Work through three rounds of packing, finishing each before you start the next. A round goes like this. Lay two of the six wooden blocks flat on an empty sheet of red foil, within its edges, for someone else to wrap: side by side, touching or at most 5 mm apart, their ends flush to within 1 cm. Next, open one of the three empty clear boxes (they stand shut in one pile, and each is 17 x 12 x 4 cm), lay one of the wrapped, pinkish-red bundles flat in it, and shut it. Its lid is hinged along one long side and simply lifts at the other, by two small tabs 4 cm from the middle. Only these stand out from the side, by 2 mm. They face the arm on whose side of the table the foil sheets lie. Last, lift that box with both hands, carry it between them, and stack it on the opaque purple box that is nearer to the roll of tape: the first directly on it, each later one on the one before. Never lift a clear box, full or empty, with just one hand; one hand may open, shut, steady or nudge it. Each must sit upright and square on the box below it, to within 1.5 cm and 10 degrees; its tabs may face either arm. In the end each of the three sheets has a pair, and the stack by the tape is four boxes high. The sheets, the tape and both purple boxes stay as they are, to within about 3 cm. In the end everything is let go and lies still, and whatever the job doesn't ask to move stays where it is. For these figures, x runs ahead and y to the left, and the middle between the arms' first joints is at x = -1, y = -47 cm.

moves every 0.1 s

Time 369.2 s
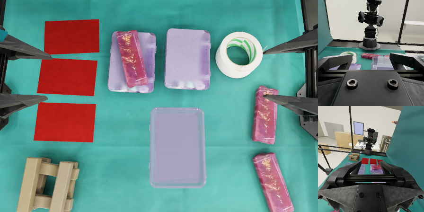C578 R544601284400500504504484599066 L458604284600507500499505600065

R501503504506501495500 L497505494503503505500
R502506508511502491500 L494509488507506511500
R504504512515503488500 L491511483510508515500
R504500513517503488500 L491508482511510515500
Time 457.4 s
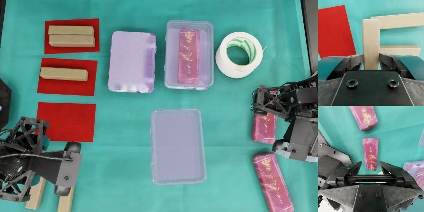C578 R574662280500600501402500518064 L439653255498600501518499598025

L503499530
L503499529500497499490
L502500533
L503500542500496499490
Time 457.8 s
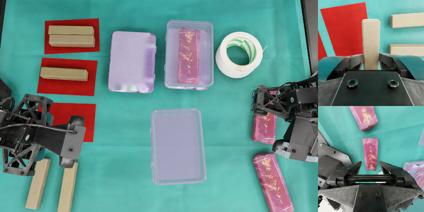C578 R574662280500600501402500518064 L439654266498600501516499599025

L502499531500497499490
L502499530500497498490
L502500534500497499490
L503500542500495499490
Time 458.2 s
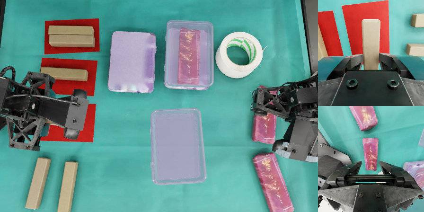C578 R574662280500600501402500518064 L440654278498600501513499599025

L503499530500496499490
L501503530500496499490
L502506533500497499490
L502509539500496499490
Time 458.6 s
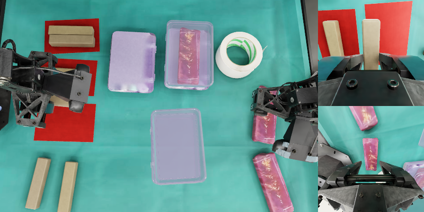C578 R574662280500600501402500518064 L441655289499600501509499600025

L500517530500496500490
L500521519
L500522512
L500519510
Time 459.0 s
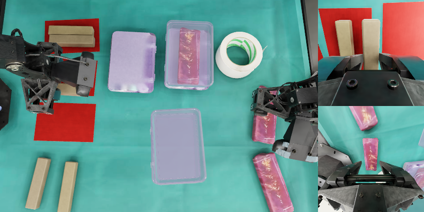C578 R574662280500600501402500518064 L442662296499600501507499600025

L499514508
L499511505
L499510503
L499510502
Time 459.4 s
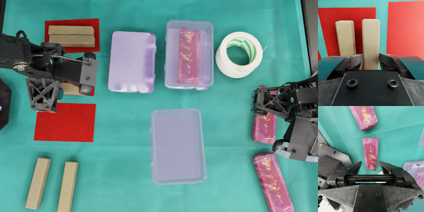C578 R574662280500600501402500518064 L442666297499600501506499600025

L499510502
L499509502
L499510502
L499507502
